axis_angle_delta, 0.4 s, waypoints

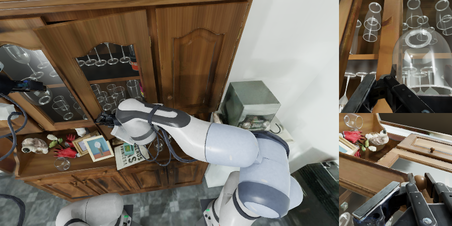R 333 292 522, 17 94 -30, -18 33 93, 22. L 340 449 729, 71 0 -71, 0 100 0, 73. Camera -121 -36 1069, 66 -2 -75, -6 -100 -3

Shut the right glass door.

right position: -7.7 -6.2 0.0; rotation: 0.10 -0.06 0.99 11.5; gripper: 0.0
left position: -0.1 -2.8 -0.1; gripper: 3.2
